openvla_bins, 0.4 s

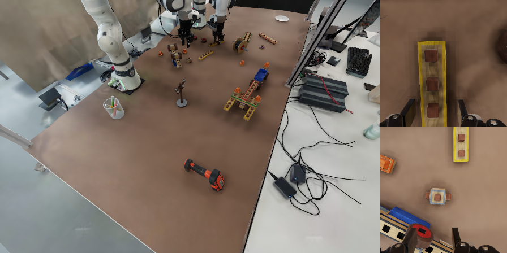R -30 -596 1149, 1 57 82, 73 55 -40, 48. L 242 -764 1421, 1 55 84, -52 -71 47, 55. Camera 765, -2 -56 -83

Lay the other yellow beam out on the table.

128 128 128 128 128 128 137 128 128 128 128 128 128 156
